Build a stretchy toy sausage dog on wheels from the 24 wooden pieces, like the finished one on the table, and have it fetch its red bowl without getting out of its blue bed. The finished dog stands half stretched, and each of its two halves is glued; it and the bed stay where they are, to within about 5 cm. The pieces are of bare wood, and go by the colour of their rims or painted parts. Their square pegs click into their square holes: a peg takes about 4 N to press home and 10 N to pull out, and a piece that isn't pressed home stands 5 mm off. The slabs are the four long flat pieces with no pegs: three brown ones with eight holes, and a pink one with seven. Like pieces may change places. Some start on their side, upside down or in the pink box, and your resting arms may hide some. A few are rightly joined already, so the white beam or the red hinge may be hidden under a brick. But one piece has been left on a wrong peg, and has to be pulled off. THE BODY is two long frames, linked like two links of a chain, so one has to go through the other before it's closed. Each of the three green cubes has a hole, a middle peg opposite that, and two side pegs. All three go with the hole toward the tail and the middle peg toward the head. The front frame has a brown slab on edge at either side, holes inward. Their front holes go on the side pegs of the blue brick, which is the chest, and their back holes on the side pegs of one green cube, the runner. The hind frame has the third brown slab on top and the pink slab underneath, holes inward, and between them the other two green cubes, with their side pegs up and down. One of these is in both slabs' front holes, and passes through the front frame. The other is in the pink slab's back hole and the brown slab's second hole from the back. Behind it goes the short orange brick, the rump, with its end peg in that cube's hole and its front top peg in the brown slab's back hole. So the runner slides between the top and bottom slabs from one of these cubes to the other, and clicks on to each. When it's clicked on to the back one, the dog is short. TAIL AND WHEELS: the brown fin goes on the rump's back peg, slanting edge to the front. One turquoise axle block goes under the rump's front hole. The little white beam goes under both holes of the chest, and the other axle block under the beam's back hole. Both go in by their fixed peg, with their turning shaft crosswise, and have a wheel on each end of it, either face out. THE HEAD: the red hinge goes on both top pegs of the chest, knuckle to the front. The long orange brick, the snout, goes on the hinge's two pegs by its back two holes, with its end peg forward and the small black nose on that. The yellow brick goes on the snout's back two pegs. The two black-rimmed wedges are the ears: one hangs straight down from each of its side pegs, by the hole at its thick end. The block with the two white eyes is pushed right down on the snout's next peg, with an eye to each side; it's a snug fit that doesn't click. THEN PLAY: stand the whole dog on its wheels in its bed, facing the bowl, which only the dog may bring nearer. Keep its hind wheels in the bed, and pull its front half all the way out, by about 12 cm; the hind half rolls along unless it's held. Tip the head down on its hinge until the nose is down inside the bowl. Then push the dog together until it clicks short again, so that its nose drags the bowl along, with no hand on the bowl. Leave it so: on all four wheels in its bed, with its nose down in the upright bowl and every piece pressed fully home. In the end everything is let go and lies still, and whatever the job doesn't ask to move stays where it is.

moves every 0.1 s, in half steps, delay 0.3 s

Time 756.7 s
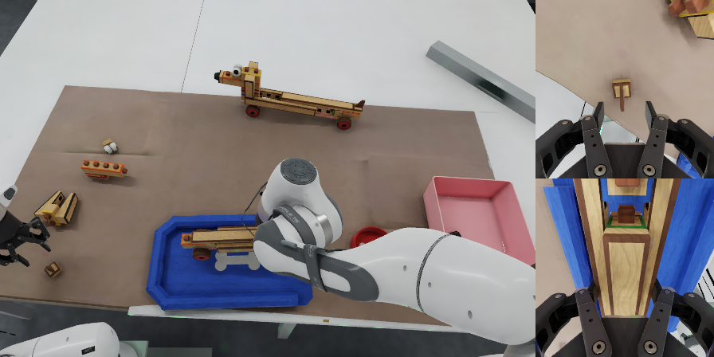C558 R497722335481598498504499400064e585609257 L349727321518596480573500569055e394610243

hold
hold
hold
hold
hold
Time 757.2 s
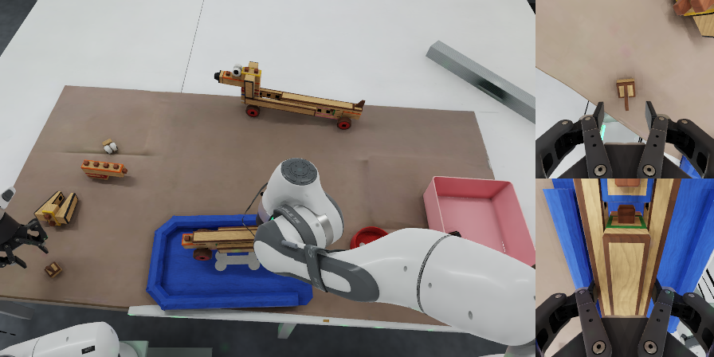C558 R497722335481598499504499400064e585609257 L348727320517597480573501568055e394610242

R498516500 L506526494
R498528498500498502490 L509546489
R498536500 L513560487
R494534502 L510552491
R490532503 L506548494
R484532505500496506490 L502542498
R482532505500496506490 L498540500
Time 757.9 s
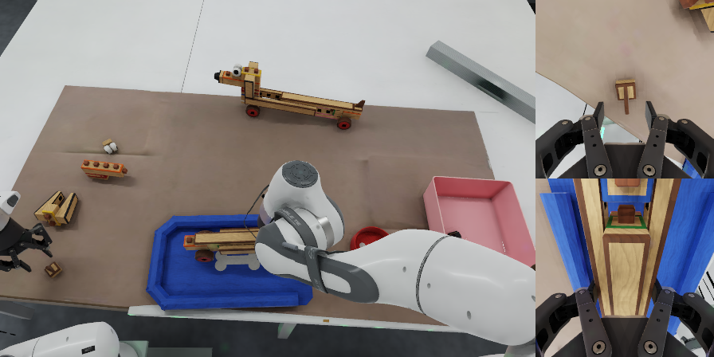C558 R498724334481598498503499400064e585609257 L349731319517597481573500568055e394610242

R480532505500496506490 L498538500
R480530503498496506490 L496534500
R478528503498494506490 L494532500
R478526503498494506490 L494530502
R478528505498494506490 L494530502
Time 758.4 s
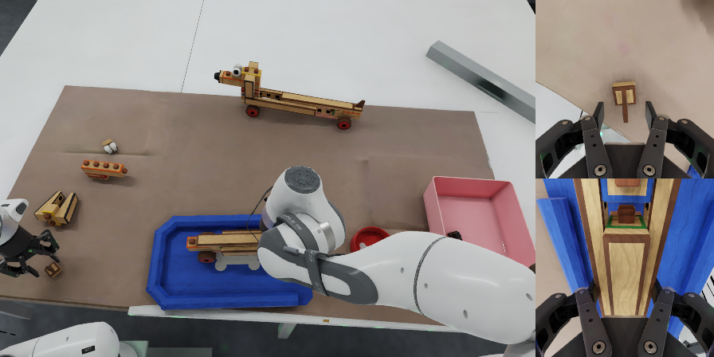C558 R500727334481598500502500400064e585609257 L351738317517597482573500568055e394610243

R478528505498494506490 L494530500
R478526505498494504490 L494526502
R478522503498494504490 L494520502
R478520505498494504490 L492516504
R478518505498494504490 L492512504
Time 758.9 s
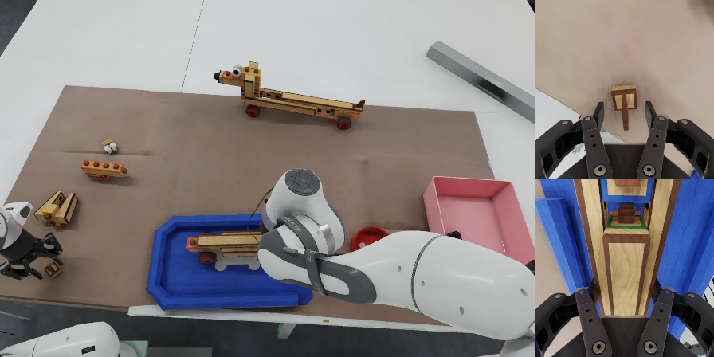C558 R500729334481598500502500400064e585609258 L352741317517597482573500568055e393610244

R478518507498494504490 L492512504498500498492
R480516505498494504490 L492512504498500498492
R484512507 L492512504498500498492
R490506505 L494508506
R496506502 L496502508
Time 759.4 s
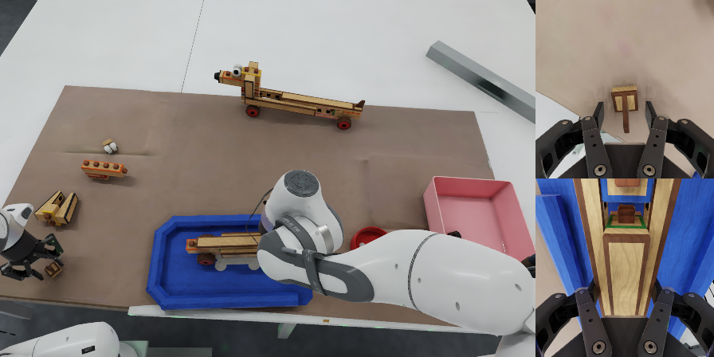C558 R498730334480598499504500400064e584610260 L352742316517597482573500568052e393610245

R502506500 L498498508
R506506500 L500494508
R506504500 L502494506
R506504500 L504496502
R506504498 L506496500
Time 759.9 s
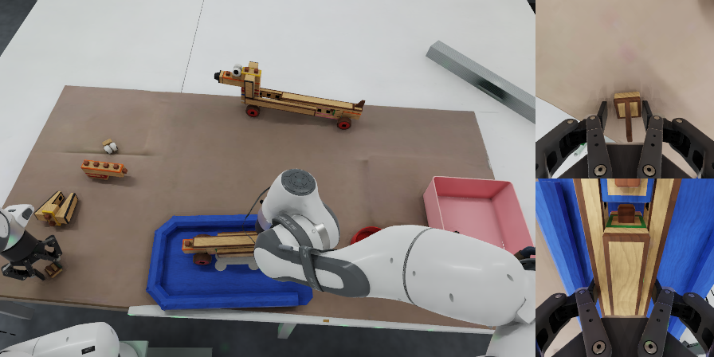C558 R496731335479598499505500400064e584610262 L351744316517596480574501568047e392609248

R504504498 L506498498500500498460
R504504498 L506498498500500498460
R504504498 L506498500500500498460
R504504498 L506498500500500500468
R504504498 L504498500500500500470
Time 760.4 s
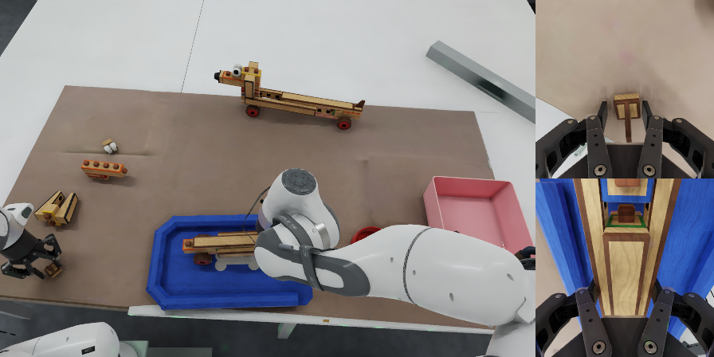C558 R496731335479598499506500400064e584610262 L350744317517597480574501568040e392609248

R504504498 L502498500500500500470
R504504498 L502498500500500500470
R504504498
R504504498
R504504498
R504504498
R504504498
R504504498
R504504498
R504504498
R504504498
R504504498
R504504498
R504504498
R504504498
R504504498
R504504498
R504504498
R504504498
R504504498
R504504498
R504504498 L500472498
R504504498 L500442498
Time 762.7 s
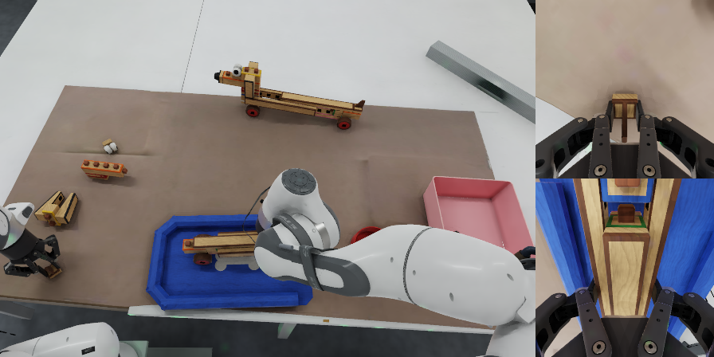C558 R496731335479598499506500400064e584610262 L351743317518596480574500567030e392609248

R504504498 L506420502504512498490
R504504498 L510408503506526496490
R504504498 L524420505508540494490
R504504498 L538436506508548492490
R504504498 L551454509508552492490
R504504498 L557466513508554492490
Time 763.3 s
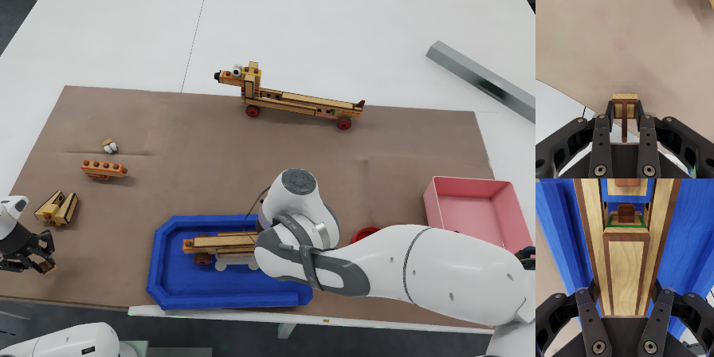C558 R496731335479598499506500400064e584610262 L353733317519596479578498562030e394610241

R504504498 L565474514508554492490
R504504498 L569480516507554490490
R504504498 L575486516507554490490
R504504498 L577490516507554490490
R504504498 L579492513507554490490
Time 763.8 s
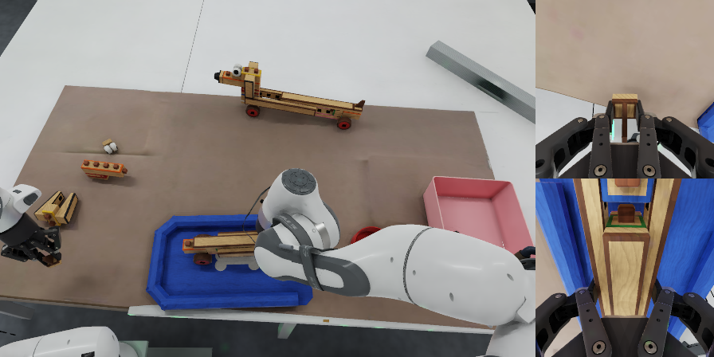C558 R496731335479598499506500400064e584610262 L362723319518596478593490535030e395613232

R504504498 L581494511507554490490
R504504498 L583496511507554488490e467508484
R504504498 L583496509507552488490e465506488
R504504498 L583496511507552488490
R504504498 L581496511507552488490
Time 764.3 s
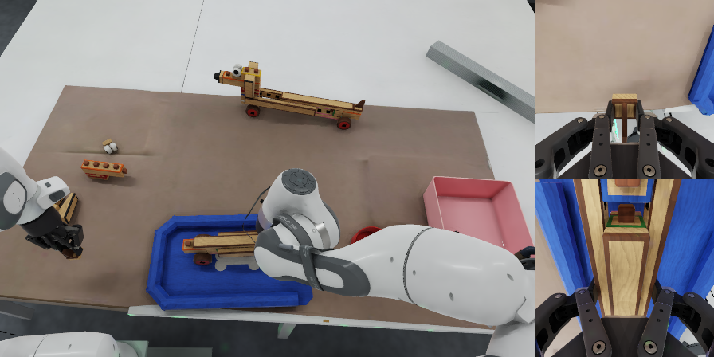C558 R496731335479598499506500400064e584610262 L377720323517595475599483501030e392614230

R504504498 L579496511507554488490
R504504498 L579494511507554488490
R504504498 L579492513507554490490
R504504498 L577490518507552490490
R504504498 L577488520507552490490
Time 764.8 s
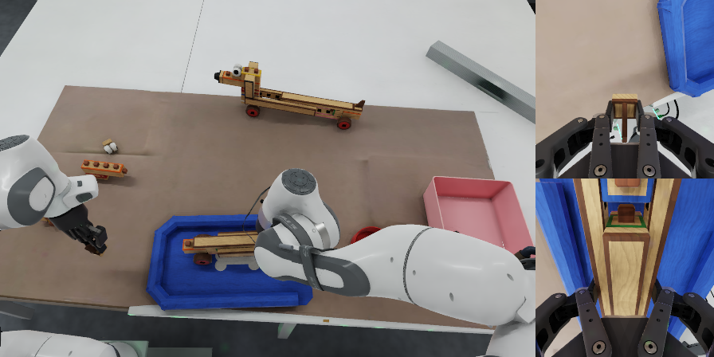C558 R496731335479598499506500400064e584610262 L393718325516595474592476468030e387614229

R504504498 L577490522507552490490
R504504498 L575490524507554490490
R504504498 L576494526505554490490
R504504498 L578496528505554490490
R504504498 L578498532503552490490
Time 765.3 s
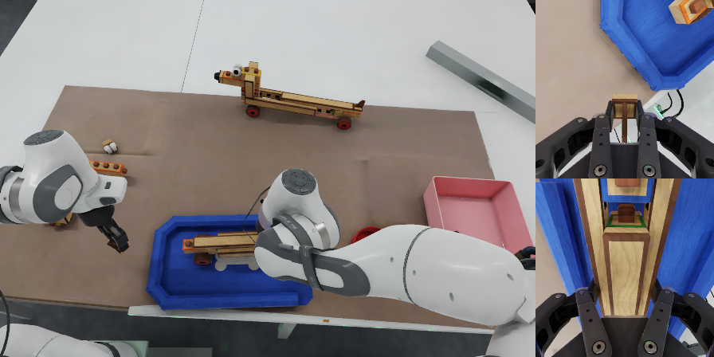C558 R496731335479598499506500400064e584610262 L407716326514595473577472442030e384614231

R504504498 L580502535503552490490
R504504498 L580504537504554492490
R504504498 L580506539506554492490
R504504498 L582506539506554492490e515480581
R504504498 L580510539506552492490e519482581
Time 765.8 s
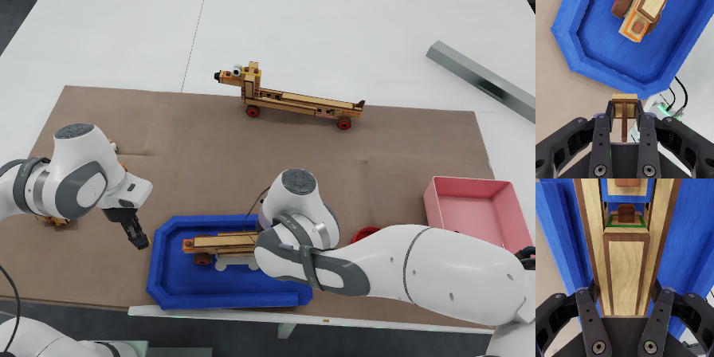C558 R496731335479598499506500400064e584610262 L423712328512596473547471417030e381613235

R504504498 L576512538504550492490
R504504498 L554514535502536492490
R504504498 L542528536502530494490
R504504498 L532536534502524494490
R504504498 L530542530502522494490
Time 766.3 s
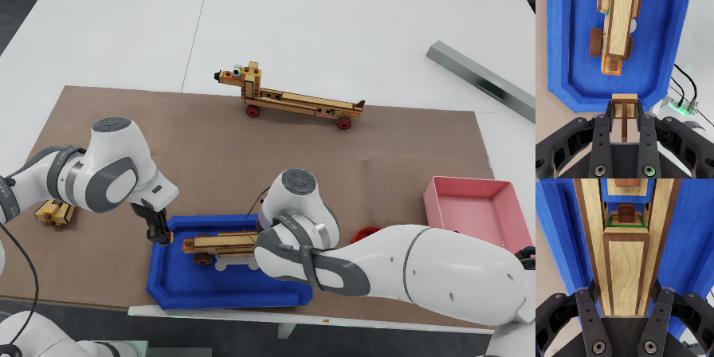C558 R496731335479598499506500400064e584610262 L437710330509596474516473405030e382611243

R504504498 L522536527500516496490
R504504498 L515536523500510498490
R504504498 L509536523
R504504498 L507538522
R504504498 L507540522
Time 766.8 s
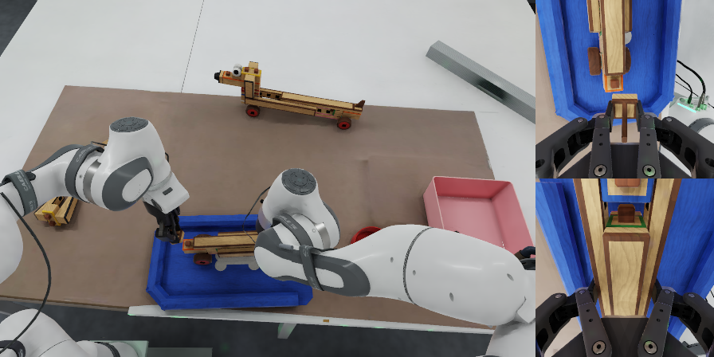C558 R496731335479598499506500400064e584610262 L442713332508596473501473404030e384610248

R504504498 L507542520
R504504498 L505544516
R504504498 L505540514
R504504498 L503534514
R504504498 L503530514
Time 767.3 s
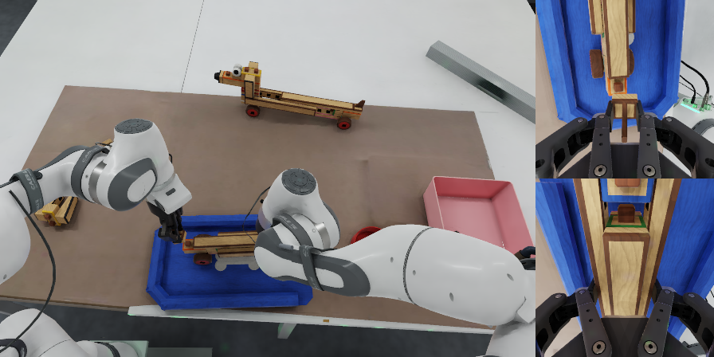C558 R496731335479598499506500400064e584610262 L443715333508596473500473404030e385610250

R504504498 L503528514
R504504498 L503526514
R504504498 L503526512
R504504498 L503524510
R504504498 L502518506
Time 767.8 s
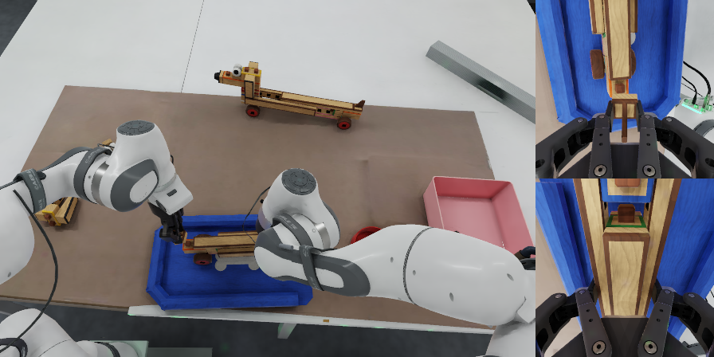C558 R496731335479598499506500400064e584610262 L443716333508596473500473404030e386610251

R504504498 L502510504
R504504498
R504504498 L500496500
R504504498 L500492500
R504504498 L500492500
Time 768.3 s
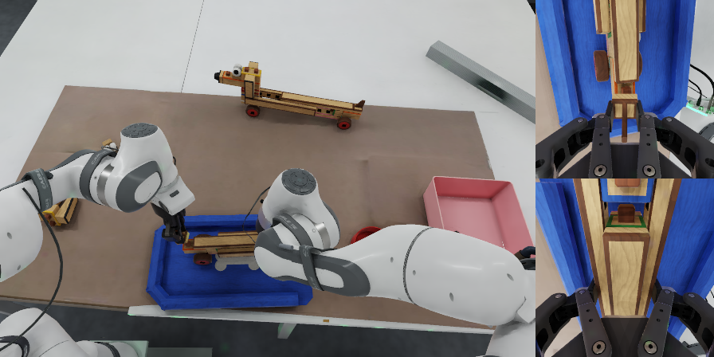C558 R496731335479598499506500400064e584610262 L443720335508596473500473404030e387609254

R504504498 L500492500
R504504498 L500492500
R504504498 L500492500
R504504498 L498494500
R504504498 L498494498
R504504498 L498496496
R504504498 L498496496
R504504498 L498498496
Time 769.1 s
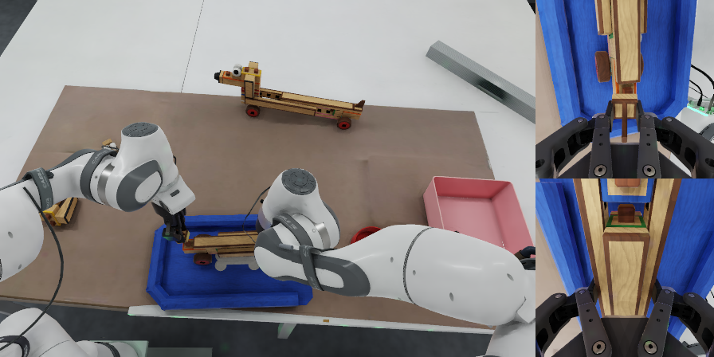C558 R496731335479598499506500400064e584610262 L444720335508596473500473404030e387609254

R504504498 L498500496
R504504498 L498500496
R504504498 L498502496
R504504498
R504504498
R504504498
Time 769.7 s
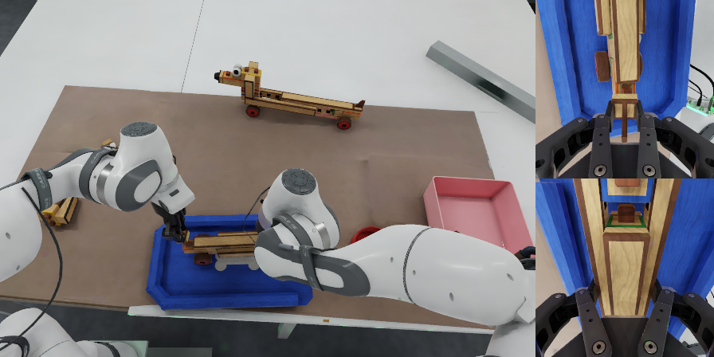C558 R496731335479598499506500400064e584610262 L444720335508596473500473404030e387609254

R504504498 L502504498
R504504498 L506506496
R504504498 L506510496
R504504498 L506512496
R504504498 L506516498
R504504498 L506516500
R504504498 L506518502
R504504498 L508520504
R504504498 L508520504
R504504498 L508520506
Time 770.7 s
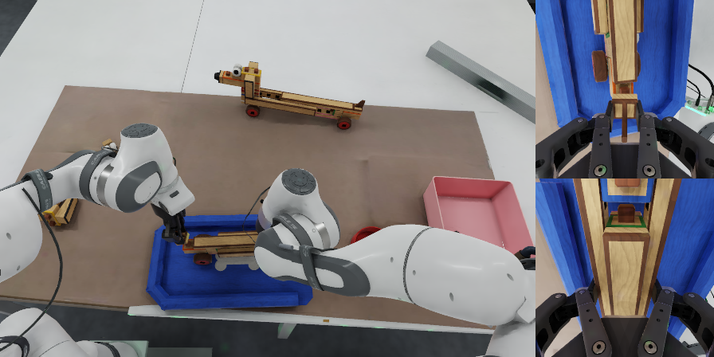C558 R496731335479598499506500400064e584610262 L443720334508596472500472404030e387609254

R504504498 L508520506
R504504498 L508520508
R504504498 L508520508
R504504498 L508520508
R504504498 L508518508
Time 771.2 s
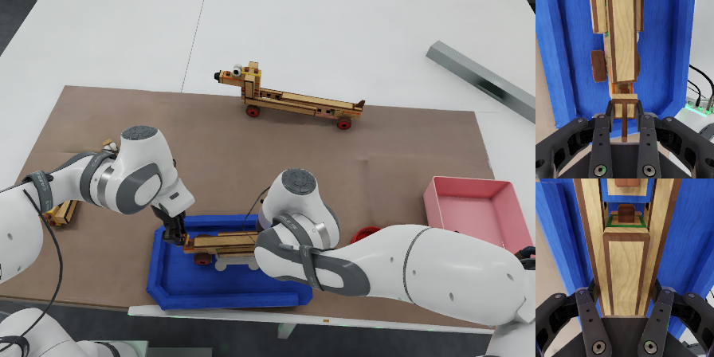C558 R496731335479598499506500400064e584610262 L443721333508596472500472404030e387609254

R504504498 L508516508
R504504498 L508516508
R504504498 L509516510
R504504498 L508514508
R504504498 L506512506
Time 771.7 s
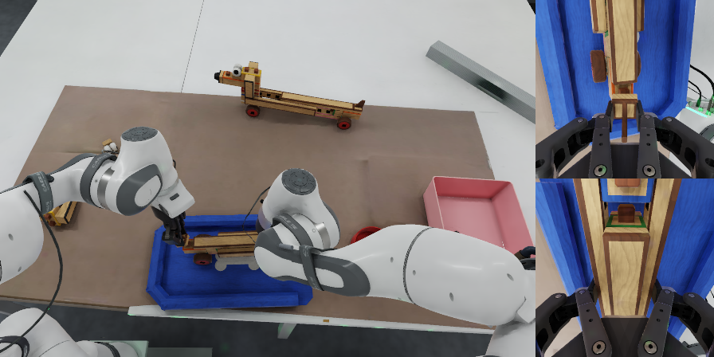C558 R496731335479598499506500400064e584610262 L443722333508596473500472404030e387609254

R504504498 L504508504
R504504498 L504506504
R504504498 L502506504
R504504498 L502506504
R504504498 L504506502
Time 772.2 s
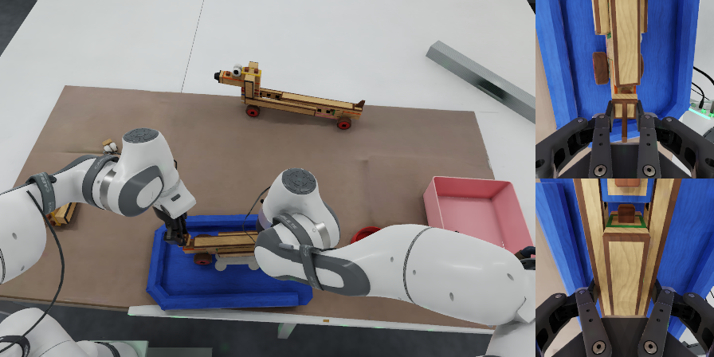C558 R497731335479598499506500400064e584610262 L444723334509596474500473404030e388609254

R504504498 L506504502
R502504498 L510504501
R502504496 L514504501
R502504496 L518504503
R502504496 L520504503
R502504496 L522504501
R500504496 L522504499
R500504494 L522504495
R498504494 L522506491
R498504494 L519506487
R498504494 L519506485
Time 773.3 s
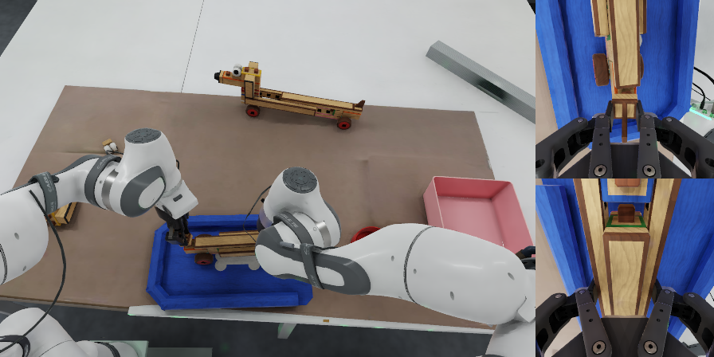C558 R497731335479598498507500400064e584610262 L445723334508596474499474403030e388609255

R496504494 L519506481
R496504494 L519506479
R496504494 L519506477
R496504494 L521508477
R496504494 L521508477
R496504492 L521508477
R496504492 L519508477
R496504492 L519508477
R496504492 L519508477
R496504492 L519508477
R496504492 L519508477
R496504492 L519508477
R496504492 L519506477
R496504492 L519504477
R496504492 L521502479
R496504492 L521502481
R496504492 L521502477
R496504492 L519502475
R496504492 L521502477
R496504492 L523500479
R496504492 L521502477
R496504492 L518502473
R496504492 L521502475
R496504492 L521502475
R496504492 L521502475
R496504492 L521502475
R496504492 L521502475
R496504492 L521502475
R496504492 L521502475
R496504492 L521502475
R496504492 L521502475
R496504492 L521502475
R496504492 L521502475
R496504492 L521500475
R496504492 L519498475
R496504492 L519498475
R496504492 L517496477
R496504492 L517496477
R496504492 L517496477
R496504492 L515494475
R496504492 L515494477
R496504492 L515496477
R496504492 L515496477
R496504492 L515496477
R496504492 L515496477
R496504492 L515496477
R496504492 L515496477
R496504492 L515496477
R496504492 L515496477
R496504492 L515496477
R496504492 L515494477496490500490
R496504492 L515492479496486500490
R496504492 L515492479496482500490
R496504492 L515492479496482500490
R496504492 L515492479498490502490
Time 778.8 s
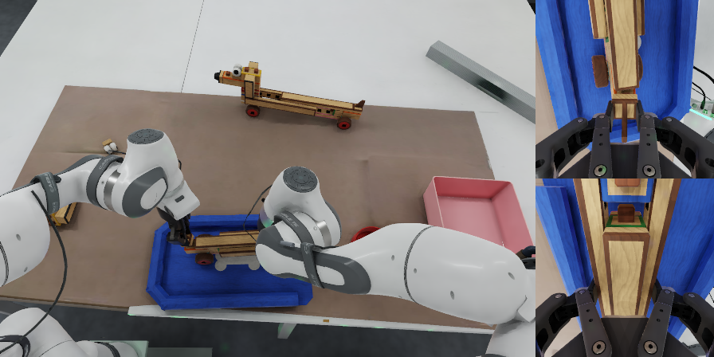C558 R498731335479598498507499400064e584610262 L446723334508596474498474403030e388609255

R496504492 L513492479500500504490
R496504492 L513492479502508504490
R496504492 L511492479502516504490
R496504492 L509492479502516504490
R494504492 L505494480504516506490
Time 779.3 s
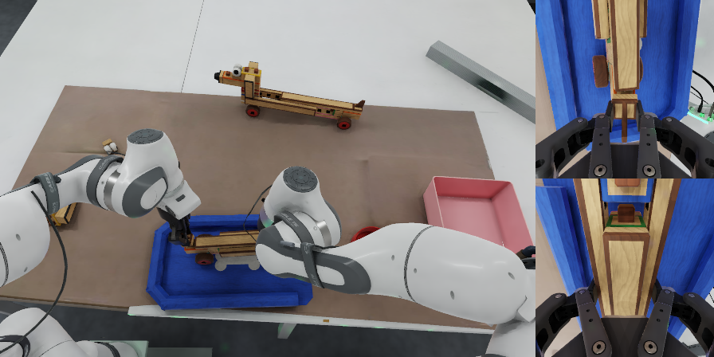C558 R498731335479598498507499400064e584610262 L447723333508596474501474403030e388609255

R494504492 L507494482502504506490
R494504492 L507494482502496506490
R494504492 L507494482502488506490
R494504492 L507494482502482508490
R494504492 L507494482504488508490
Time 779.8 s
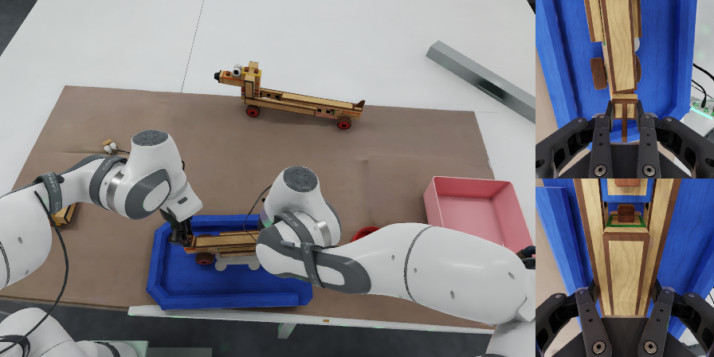C558 R498731335479598498507499400064e584610262 L447723333506597475496475403030e388609254

R494504492 L507494482504496506490
R494504492 L507494482504500506490
R494504492 L505494482504498506490
R494504492 L505494482
R494504492 L505494482
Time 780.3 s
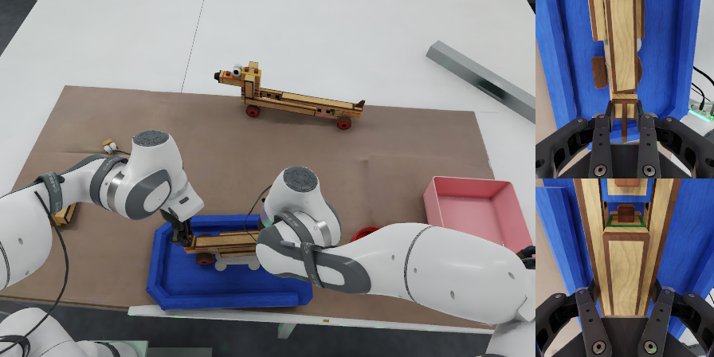C558 R498731335479598498507499400064e584610262 L447723333506597475500475403030e389609254

R494504492 L505494482
R494504492 L505494482
R494504492 L505494484
R494504492 L505494484
R494504492 L505496486507496510490
R494504492 L503498488513496513490
R494504492 L503500490517496517490
R494504492 L502500492519496519490
R494504492 L502500492521496521490
R494504492 L502502494523496521490
